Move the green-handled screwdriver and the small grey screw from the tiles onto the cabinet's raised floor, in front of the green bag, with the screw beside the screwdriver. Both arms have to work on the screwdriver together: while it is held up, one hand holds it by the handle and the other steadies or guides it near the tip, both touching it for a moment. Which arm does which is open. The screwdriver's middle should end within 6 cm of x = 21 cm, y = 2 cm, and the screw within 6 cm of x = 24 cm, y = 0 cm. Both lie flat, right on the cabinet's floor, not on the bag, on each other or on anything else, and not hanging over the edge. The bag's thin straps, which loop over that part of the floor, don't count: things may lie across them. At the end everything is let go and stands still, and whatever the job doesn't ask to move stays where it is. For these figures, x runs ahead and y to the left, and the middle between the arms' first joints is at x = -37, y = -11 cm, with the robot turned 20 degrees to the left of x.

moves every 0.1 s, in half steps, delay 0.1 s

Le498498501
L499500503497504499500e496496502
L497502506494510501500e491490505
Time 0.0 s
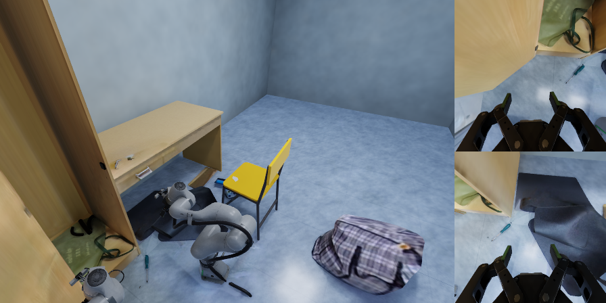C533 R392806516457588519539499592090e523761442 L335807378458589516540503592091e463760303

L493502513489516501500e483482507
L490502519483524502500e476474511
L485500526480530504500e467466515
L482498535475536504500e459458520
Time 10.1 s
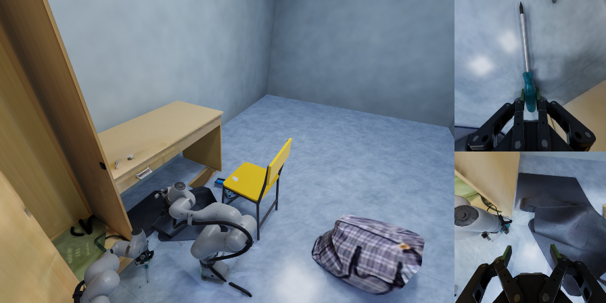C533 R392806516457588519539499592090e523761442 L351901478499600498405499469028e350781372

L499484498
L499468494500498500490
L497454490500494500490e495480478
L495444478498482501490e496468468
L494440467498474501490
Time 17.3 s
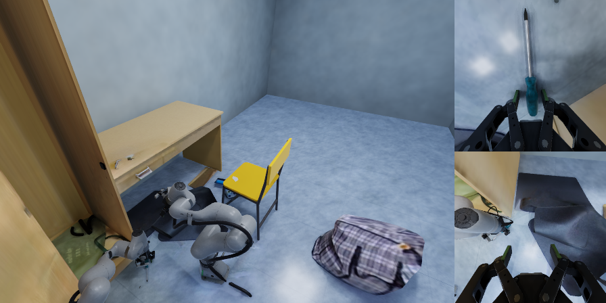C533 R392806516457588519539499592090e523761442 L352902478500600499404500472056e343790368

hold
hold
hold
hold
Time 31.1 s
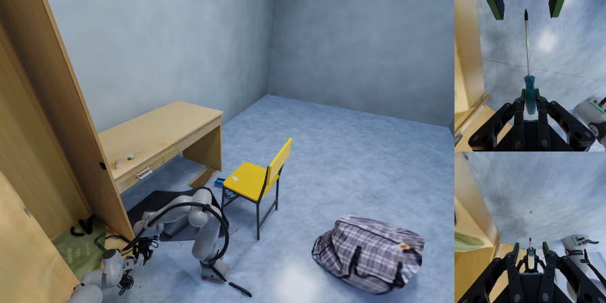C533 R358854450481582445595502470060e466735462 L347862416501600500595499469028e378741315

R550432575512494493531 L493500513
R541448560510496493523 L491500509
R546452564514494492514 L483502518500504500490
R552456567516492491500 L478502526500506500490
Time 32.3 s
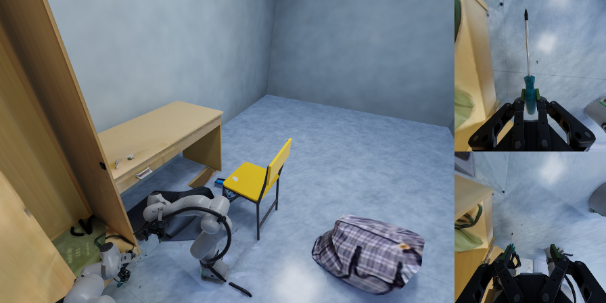C533 R377835475492592462599503487090e487738453 L339862428502600502592499460028e375742328

R554448587520484494500 L448504546499512503490
R543456572515488494500 L461502533498510501490
R544456569515488494500 L462504532497512499490
R543458568515488494500 L463510529495512498490
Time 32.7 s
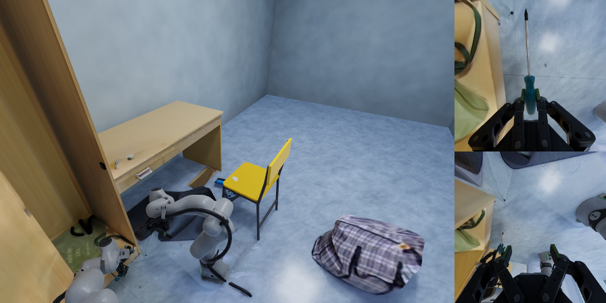C533 R384830483495595469600503495090e491739450 L333861436500600503590501456028e372744334

R544458569515488494500 L462514530495512498490
R538462561512490493500 L470518525495512496490
R531468554511492494500 L473520521495510496490
R526474545508494493500 L475520516495510496490
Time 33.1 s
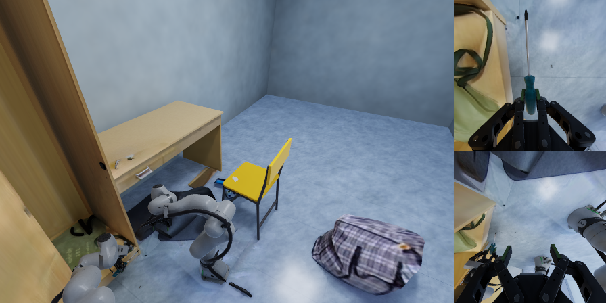C533 R388826489497597475600503500090e493741448 L328860441499600502588502452028e367747337

R522478540508496493500 L477520512495508496490
R520480537506496494500 L480518509495508496490
R517480536506496494500 L482518505496508497490
R516480534503498494500 L485520501495506498490
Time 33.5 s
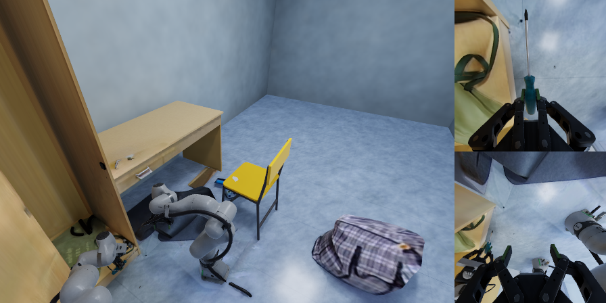C533 R390824492498597477600503503090e494741448 L325860445500600503586501449028e362750339

R514482531503498494500 L485520501495506498490
R513484529503500494500 L485520501495506498490
R512484527503500494500 L487520500495506498490
R512486527503500494500 L488520495495506498490
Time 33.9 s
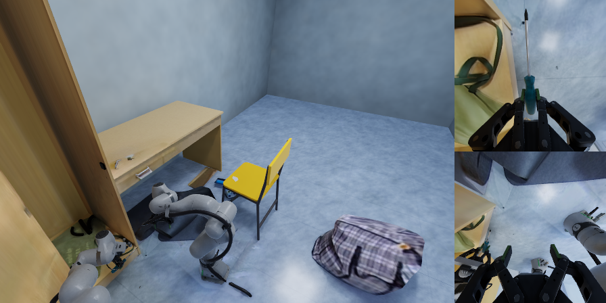C533 R391824492499597478600502504090e494741447 L324860447500600503585501448028e361751340

R511486528503500494500 L493520490495504498490
R508488523 L493520488495504498490
R501492515 L494520485493502499490
R499498507 L494520485493502499490
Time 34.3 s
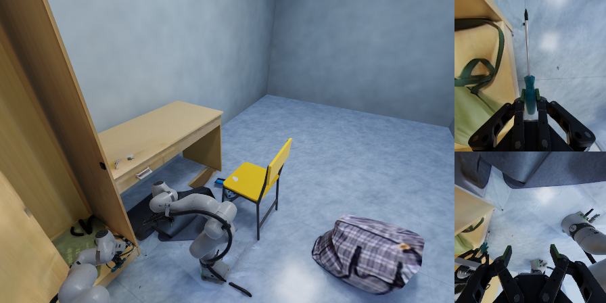C533 R392822495500598479600501503090e494741447 L323860448501600503585501447028e359752341

R496502502 L496518488
R497504499 L499512494
L499506498
hold
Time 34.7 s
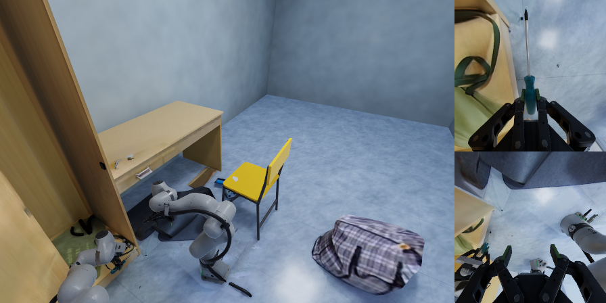C533 R392822496501598479600499504090e493741448 L322863446501600500584499446028e358753341

hold
hold
Le525484514
Le547472529
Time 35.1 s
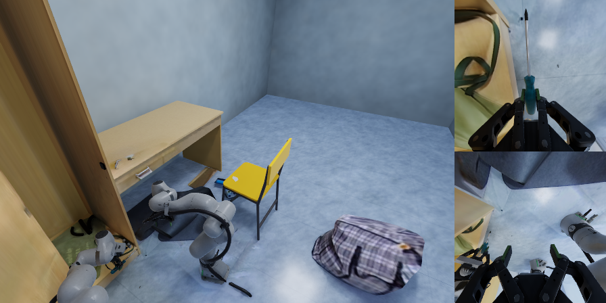C533 R392822496502598479600499504090e493741448 L322863447501600500584499446028e358754342

Le570460542
L501490497e589452547
L498484496e600452551
L501484493e602458550
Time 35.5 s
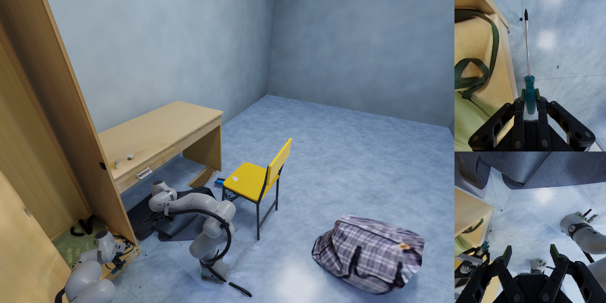C533 R392822496502598479600499504090e493741448 L322864448503600500584497446028e365751347

L503494489e597466550
L507506487
L508518489
L505526493
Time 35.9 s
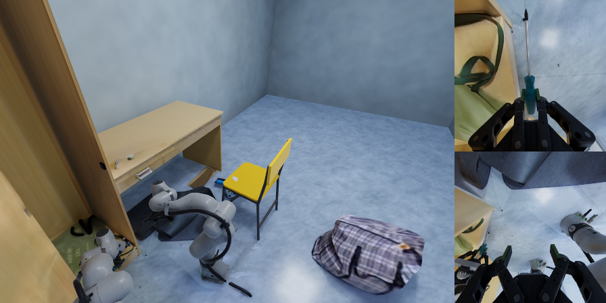C533 R392822496501598479600499504090e493741448 L322860447499600500584501446028e378745354

L501526497
L500518504
L501510511
L503504514
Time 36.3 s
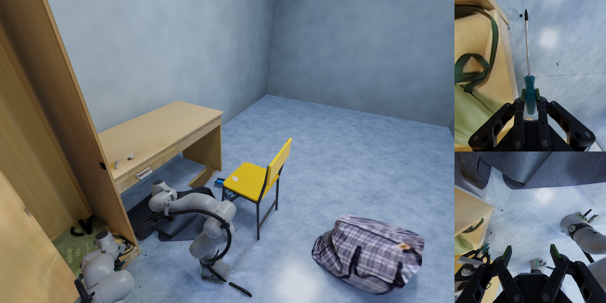C533 R392822496501598479600500504090e493741448 L322863445500600500584500447028e379745354

L500500513
L497496511
L495496507
L495498503
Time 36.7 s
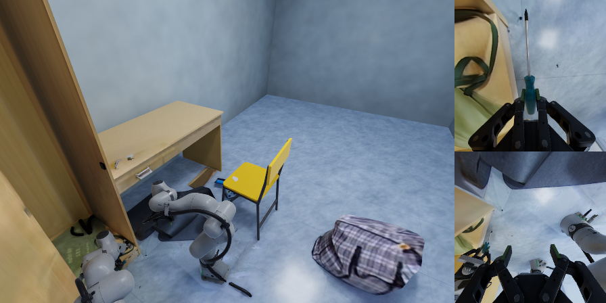C533 R392822496501598479600500504090e493741448 L323863446501600501584500446028e379745355

hold
hold
hold
L503498496
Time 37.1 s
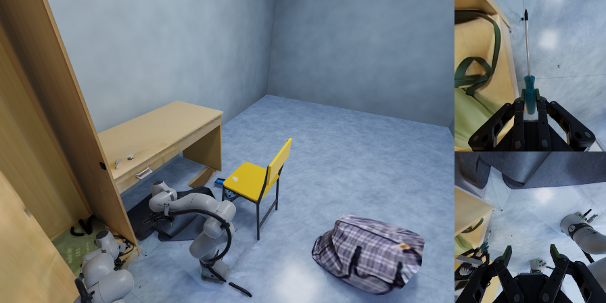C533 R392822495501598479600499504090e493741448 L322863447501600501584500446028e378746355

L503498496
L501498497
hold
hold
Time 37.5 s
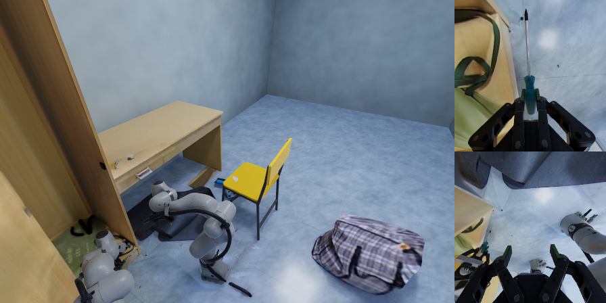C533 R392822495501598479600499504090e493741448 L322863447501600500584499446028e378746355

L491500505
L481502510
L457508525
L434514538
L438516536
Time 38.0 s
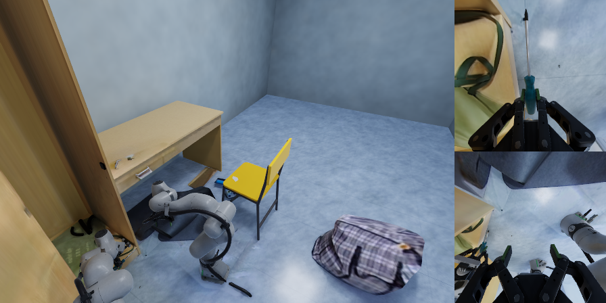C533 R392822495501598479600499504090e493741448 L320862448502600501585499447028e376747356

L427526542
L428530543
L429530545
L436534541
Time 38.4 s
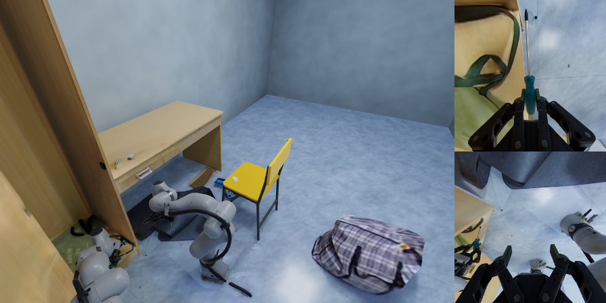C533 R392822495501598479600499504090e493741448 L311865453502600501585499447028e370752360

L447534536
L456532528
L466526521
L474522514
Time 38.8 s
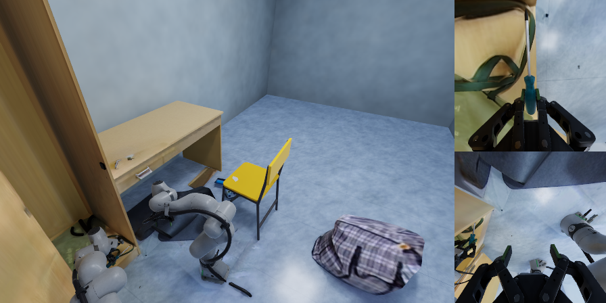C533 R392822495501598479600499504090e493741448 L305869458503600501585498447028e364759364

L478520510
L482520505
L484520504
L486520503
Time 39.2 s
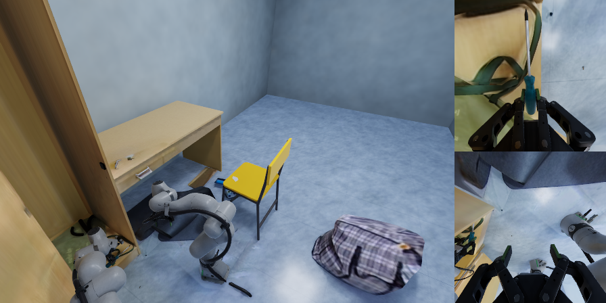C533 R392822495501598479600499504090e493741448 L303872459503600501585498447028e362761366

L486520503
L488518502
L488514502500502504490
L487510505501502506490
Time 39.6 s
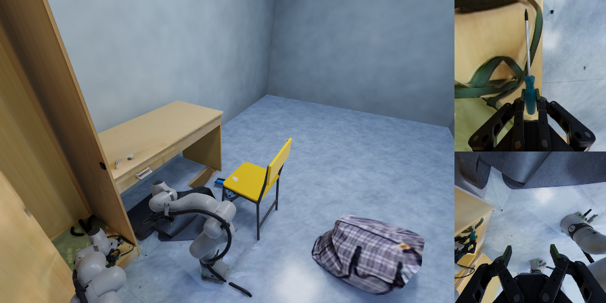C533 R392822495501598479600499504090e493741448 L303874459504600500585497447028e362763367

L487506505501502506490
L487504505501502506490
L487504505501502506490
L487506505501502506490
L488506504
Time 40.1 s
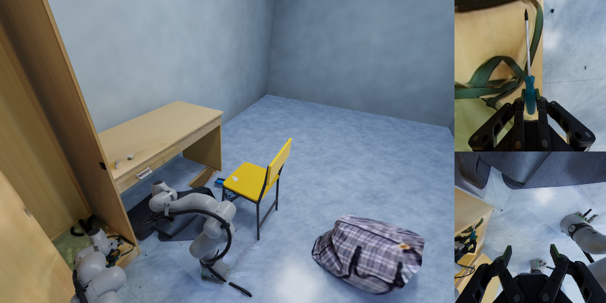C533 R392822495501598479600499504090e493741448 L302874459503600500585498447028e361763367

L493506504
L496504502
L496504502
hold
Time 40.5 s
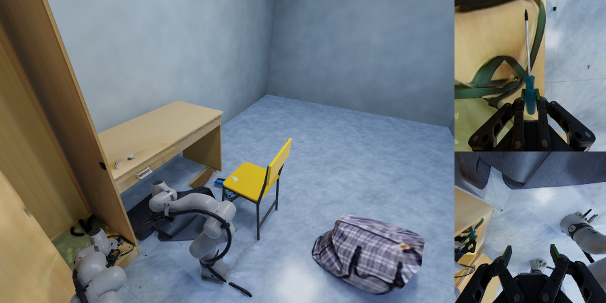C533 R392822495501598479600499504090e493741448 L301875459501600500584499446028e361763367

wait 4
L498502501500500500525
L498502501500500500525
L498496501500500500525
L502488499500500500516
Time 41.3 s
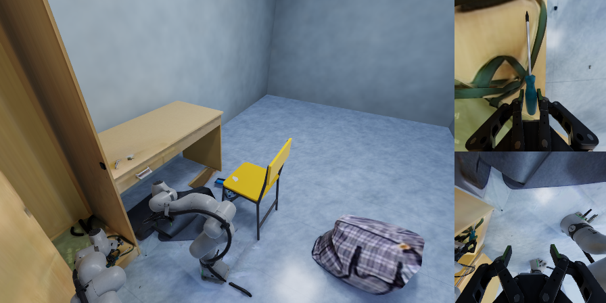C533 R392822495501598479600499504090e493741448 L301875460501600501584500446041e361763367

L507466496499500498506
L511446494
L533434482499494498500
L560426468496490497500
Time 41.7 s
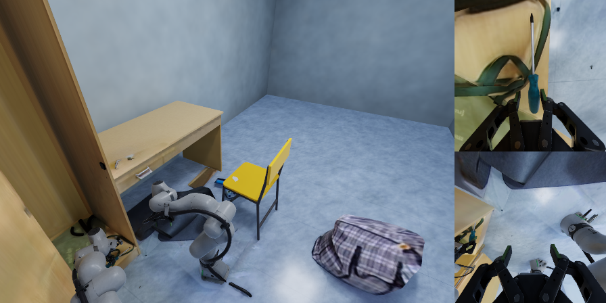C533 R392822495501598479600499504090e493741448 L299873461500600502584501446052e362763367

L591440453495484496500
L613460439497482495500
L620476431496480493500
L620492428497478495478
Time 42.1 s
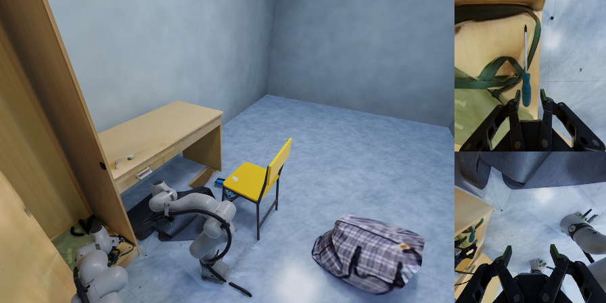C533 R392822495501598479600499504090e493741448 L306867459499600501587501451052e366757364

L619502427498478496478
L619510427499478498481
L597504436499482498492
L596510437499482498500
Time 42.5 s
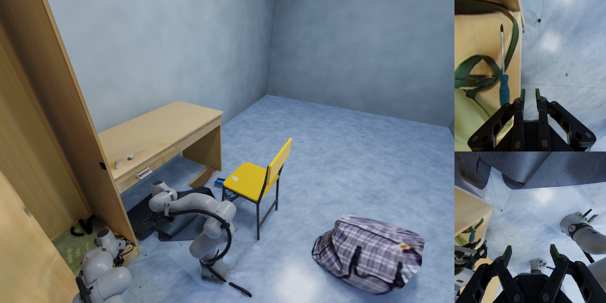C533 R392822495501598479600499504090e493741448 L319869453500600501591500459029e373751360

L594516438501480497500
L600526437501478497500
L588520444501482497500
L586524445499480498500
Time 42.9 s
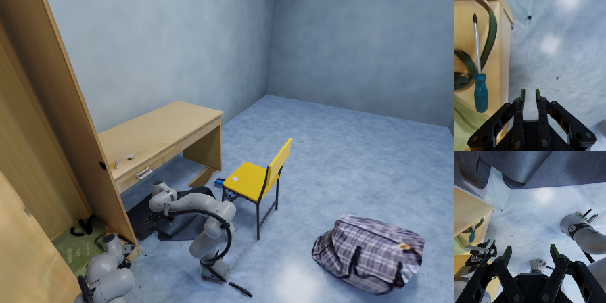C533 R392822495501598479600499504090e493741448 L329874447500600501594500467029e378747358

L586526445499478498500
L590532443499478498500
L579526448499482498500
L573524449499484498500
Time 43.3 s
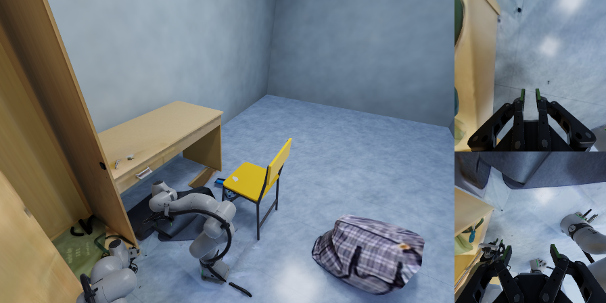C533 R392822495501598479600499504090e493741448 L339881443501600501597500475029e380746358

L564518454500484500500
L556514456500486500500
L551510459498486501500
L544506460498488501500
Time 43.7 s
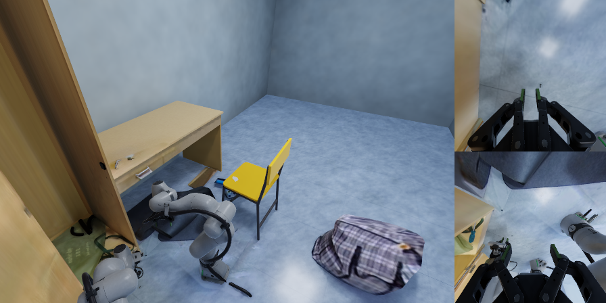C533 R392822495501598479600500504090e493741448 L346887440501600501598499481029e381746358

L537502464498490501500
L528496467498494501500
L526494468499494503500
L524494469499494503500
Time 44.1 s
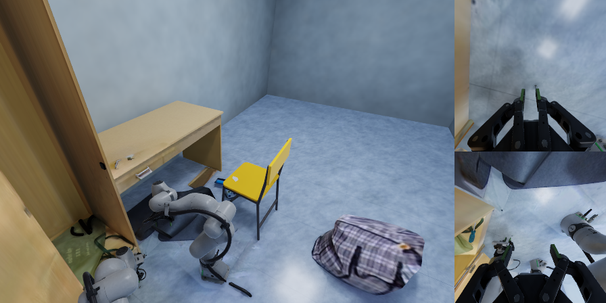C533 R392822495501598479600500504090e493741448 L349889438502600501599498484029e382746358

L526496468497494504500
L528498467496494502500
L524496469496494502500
L519492472
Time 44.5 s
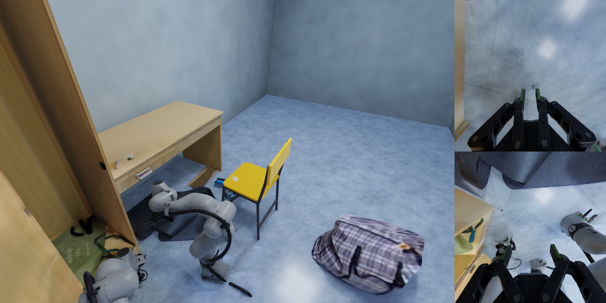C533 R392822495501598479600500504090e493741448 L351891438502600501599498486029e382746358

L515490474
L514488475
L511488474
L511488474
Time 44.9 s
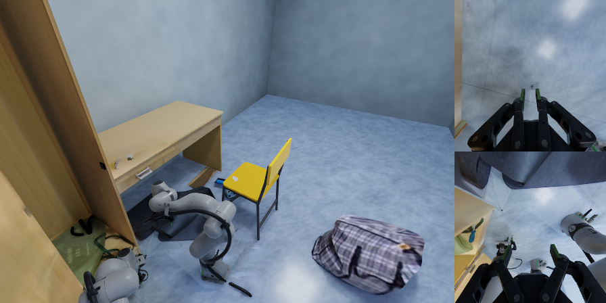C533 R392822495501598479600500504090e493741448 L352891437502600501599498487029e382745358

L510488476
L508488485
L504492491
L503496496
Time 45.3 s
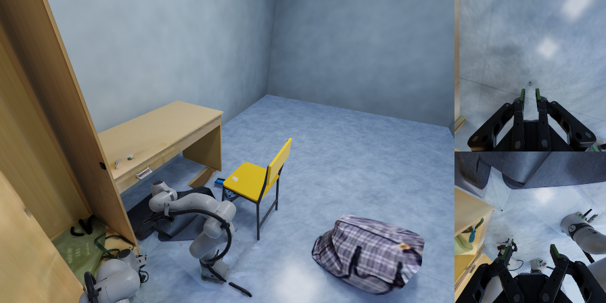C533 R392822495501598479600500504090e493741448 L353890434501600500599499488029e384744357

hold
L501504502
L500504504
L500504504
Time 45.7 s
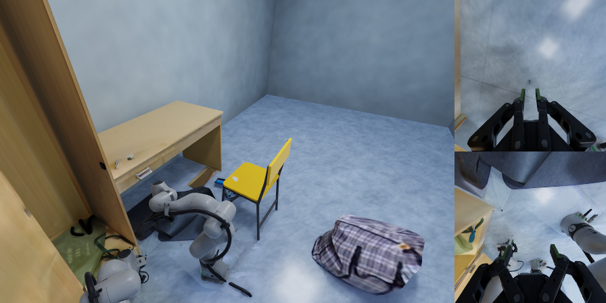C533 R392822495501598479600500504090e493741448 L353889433501600500599499488029e385743356

L500504504
L500504504
L500504504
L500504504
L500504504
L500504504
L498502505
L498502505
L498500505
L498500505
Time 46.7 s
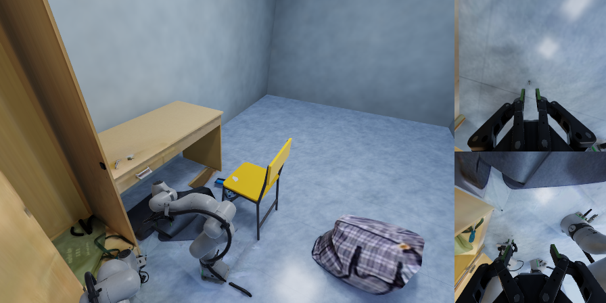C533 R392822495501598479600500504090e493741448 L354890434501600500599499488029e385744356

L499498503
hold
hold
hold
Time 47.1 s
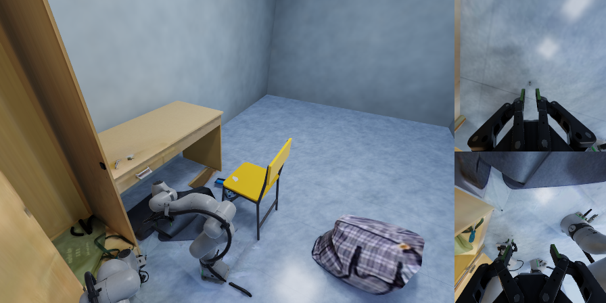C533 R392822495501598479600500504090e493741448 L353890434501600500599499489029e385744357

hold
L500510500500500500493
L499518503500502500493
L498532505500502500495
L498540508
L495544507
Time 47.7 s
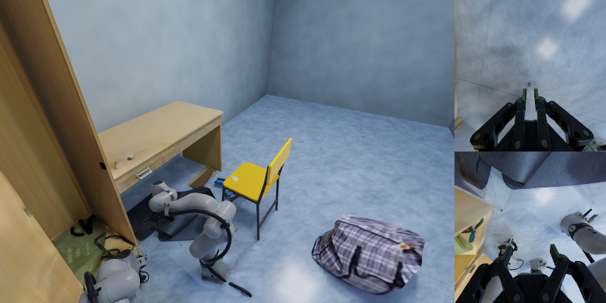C533 R392822495501598479600500504090e493741448 L354892434502600501599498489023e383745358

L492534507
L492528507
L492524507
L493522504
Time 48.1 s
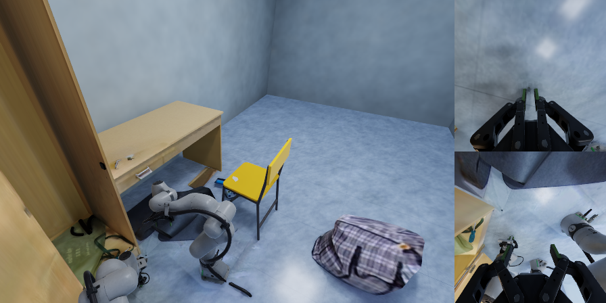C533 R392822495501598479600500504090e493741448 L354896435503600501599497488023e380747360

L495516503
L494514501
L494514501
L492514502
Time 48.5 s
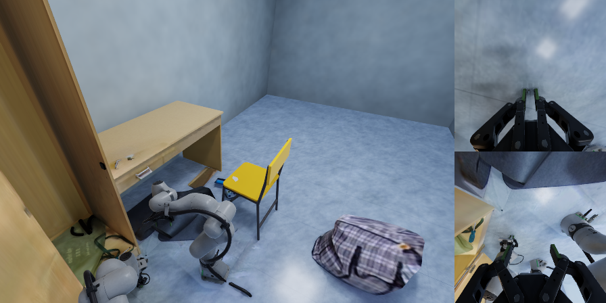C533 R392822495501598479600500504090e493741448 L354899435503600501599497488023e379748362

L494514501
L494514501
L494512501
L494508501
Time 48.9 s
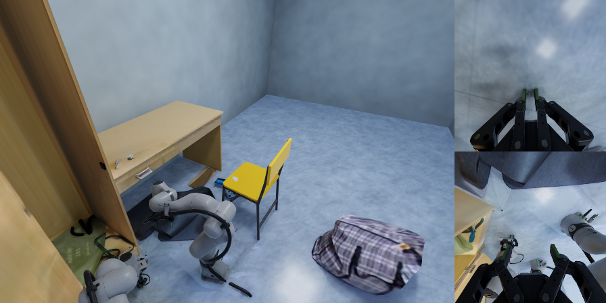C533 R392822495501598479600500504090e493741448 L354900435503600501599497488023e378749363

L494506501
L494504501
L494504501
L496502502
